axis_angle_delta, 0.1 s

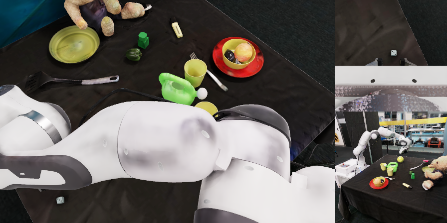R 538 384 83, -44 18 -88, 38 92 0, 37. Camera 244 245 761, 35 -30 -89, -64 -77 1

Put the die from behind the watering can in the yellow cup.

position: 0.5 0.6 -0.7; rotation: -0.30 -0.10 -0.95 1.0; gripper: 3.6
